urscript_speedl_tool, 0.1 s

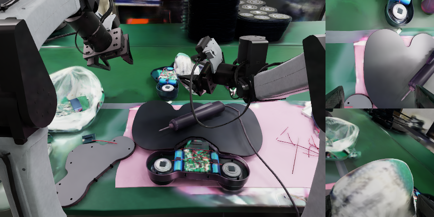R 67 343 584, -80 15 58, 51 -34 79, 78. L -131 312 570, 28 86 42, 96 -28 -6, 67. Camera 541, -2 64 76, 100 3 0

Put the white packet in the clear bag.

speedl(in_tool([-0.016, -0.094, 0.084, 0.20, 0.43, 0.06]), a=5) # right
rq_move(88) # right
speedl(in_tool([-0.033, 0.096, 0.013, -0.19, -0.05, 0.11]), a=5) # left
rq_move(78) # left
